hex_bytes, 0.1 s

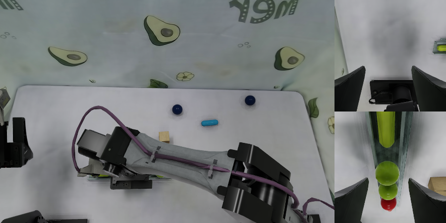R -46 691 114, -1 100 0, -1 0 100, 60. L -348 561 131, -1 91 42, 100 0 2, 70. Camera 729, 1 92 39, 100 -1 0

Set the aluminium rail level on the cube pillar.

8028028078008008004F0800800800800800800319
